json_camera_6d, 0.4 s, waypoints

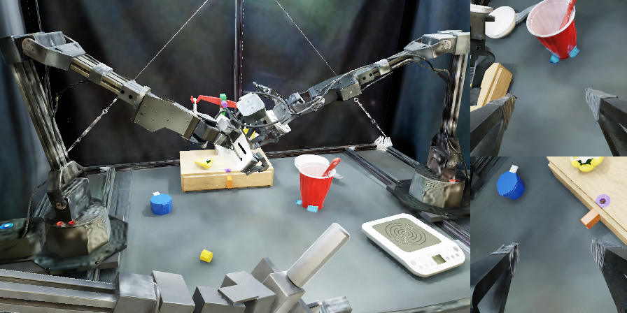R 38 -29 986, -78 54 32, 40 4 91, 63. L 53 0 849, 67 24 71, 43 65 -63, 62. Camera 525, 1 -92 -39
{"right": {"position": [0.038, -0.029, 0.986], "rotation": [-0.480, -0.842, 0.247, 0.402, 0.039, 0.915], "gripper": 0.063}, "left": {"position": [0.053, 0.000, 0.849], "rotation": [0.608, -0.723, -0.328, 0.433, 0.648, -0.626], "gripper": 0.062}}

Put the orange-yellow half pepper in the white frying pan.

{"right": {"position": [-0.048, -0.028, 1.052], "rotation": [-0.583, -0.787, 0.204, 0.629, -0.278, 0.727], "gripper": 0.063}, "left": {"position": [0.053, -0.003, 0.845], "rotation": [0.596, -0.733, -0.329, 0.437, 0.639, -0.633], "gripper": 0.062}}
